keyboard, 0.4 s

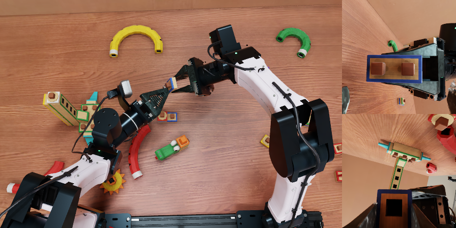R -1 748 355, -86 50 -8, 21 22 -95, 30. L -41 729 314, 70 13 71, 33 -93 -15, 89. Camera 908, -1 94 34, 100 1 0

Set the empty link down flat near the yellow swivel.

R> d3 f11 k2 x30 L> a1 f8 s4 k1
